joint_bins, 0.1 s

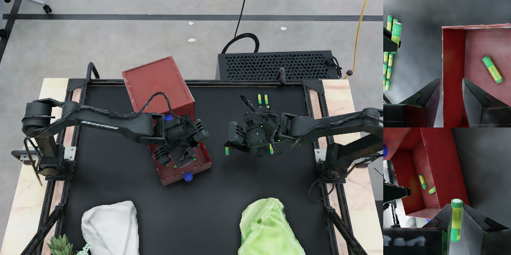R joints -16 77 28 8 -12 79, 62 -117 97, 1 77 -63, 0 -63 -77, 9. L joints 6 106 71 -20 -4 76, 54 -2 105, 11 -56 -82, -31 76 -57, 21. Camera -309 -5 1037, 42 1 -91, 1 -100 -1

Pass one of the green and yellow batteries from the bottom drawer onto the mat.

128 126 130 118 130 127 0 127 130 130 124 126 123 67
